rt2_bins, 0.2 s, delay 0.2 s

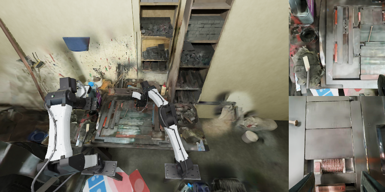R 485 56 47, 5 58 -81, 100 -3 3, 53. L 275 305 316, 49 0 -87, 0 -100 0, 98. Camera -109 -42 885, 63 4 -78, 4 -100 -1

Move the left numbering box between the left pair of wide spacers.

0 128 128 128 127 129 129 114 128 128 128 128 128 128 0
